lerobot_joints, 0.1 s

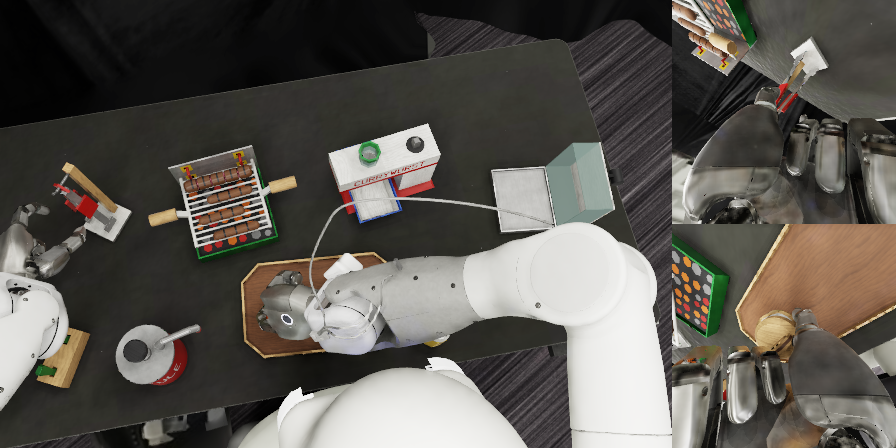R joints 94 -7 -46 96 -138 2 -8, 367 102 51, 50 2 -87, 3 -100 -1, 67, tips -50 -64 203, -49 -146 202, -17 -80 100, 3 -81 93, 21 -87 83. L joints 71 -72 -20 82 -43 -31 -12, 511 467 125, 54 -35 -77, 55 84 0, 58, tips -41 70 201, -41 141 201, -12 80 100, 8 81 93, 26 87 83. Camera 179 44 1070, 30 -3 -95, -9 -100 0
{"right_j1.pos": 94.3, "right_j2.pos": -6.8, "right_j3.pos": -46.1, "right_j4.pos": 95.7, "right_j5.pos": -138.3, "right_j6.pos": 2.5, "right_j7.pos": -8.2, "right_grip.pos": 71, "right_thumb_x.pos": -50.2, "right_thumb_y.pos": -63.7, "right_thumb_z.pos": 202.8, "right_index_x.pos": -48.9, "right_index_y.pos": -145.7, "right_index_z.pos": 202.0, "right_middle_x.pos": -17.2, "right_middle_y.pos": -80.1, "right_middle_z.pos": 99.9, "right_ring_x.pos": 3.0, "right_ring_y.pos": -81.3, "right_ring_z.pos": 93.4, "right_little_x.pos": 21.3, "right_little_y.pos": -86.9, "right_little_z.pos": 82.9, "left_j1.pos": 71.0, "left_j2.pos": -71.9, "left_j3.pos": -20.2, "left_j4.pos": 82.5, "left_j5.pos": -43.4, "left_j6.pos": -31.3, "left_j7.pos": -12.3, "left_grip.pos": 61, "left_thumb_x.pos": -41.2, "left_thumb_y.pos": 70.3, "left_thumb_z.pos": 200.5, "left_index_x.pos": -41.2, "left_index_y.pos": 140.9, "left_index_z.pos": 201.1, "left_middle_x.pos": -12.4, "left_middle_y.pos": 79.5, "left_middle_z.pos": 100.3, "left_ring_x.pos": 7.5, "left_ring_y.pos": 81.2, "left_ring_z.pos": 93.4, "left_little_x.pos": 25.5, "left_little_y.pos": 87.0, "left_little_z.pos": 82.5}

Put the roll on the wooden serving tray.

{"right_j1.pos": 93.9, "right_j2.pos": -1.1, "right_j3.pos": -47.4, "right_j4.pos": 91.7, "right_j5.pos": -137.6, "right_j6.pos": -0.1, "right_j7.pos": -6.8, "right_grip.pos": 26, "right_thumb_x.pos": -50.2, "right_thumb_y.pos": -63.6, "right_thumb_z.pos": 202.8, "right_index_x.pos": -48.9, "right_index_y.pos": -145.7, "right_index_z.pos": 202.0, "right_middle_x.pos": -17.2, "right_middle_y.pos": -80.1, "right_middle_z.pos": 99.9, "right_ring_x.pos": 3.0, "right_ring_y.pos": -81.3, "right_ring_z.pos": 93.4, "right_little_x.pos": 21.3, "right_little_y.pos": -86.9, "right_little_z.pos": 82.8, "left_j1.pos": 71.0, "left_j2.pos": -71.9, "left_j3.pos": -20.2, "left_j4.pos": 82.5, "left_j5.pos": -43.4, "left_j6.pos": -31.3, "left_j7.pos": -12.3, "left_grip.pos": 60, "left_thumb_x.pos": -41.3, "left_thumb_y.pos": 70.1, "left_thumb_z.pos": 200.5, "left_index_x.pos": -41.3, "left_index_y.pos": 141.3, "left_index_z.pos": 201.1, "left_middle_x.pos": -12.5, "left_middle_y.pos": 79.6, "left_middle_z.pos": 100.2, "left_ring_x.pos": 7.5, "left_ring_y.pos": 81.2, "left_ring_z.pos": 93.4, "left_little_x.pos": 25.5, "left_little_y.pos": 87.1, "left_little_z.pos": 82.5}
